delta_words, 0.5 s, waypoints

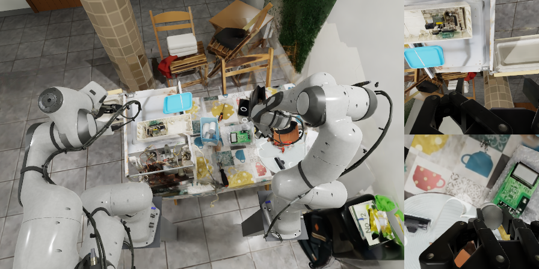R 323 1154 611, -18 98 -10, -55 -1 83, 34. L -400 737 507, 0 87 49, -100 3 -6, 88. Camera 1330, -2 88 47, 100 2 0

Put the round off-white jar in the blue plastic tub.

R left 191 up 6 away 75 tipnear 1 cw 26 tipleft 3 close 34 L open 1
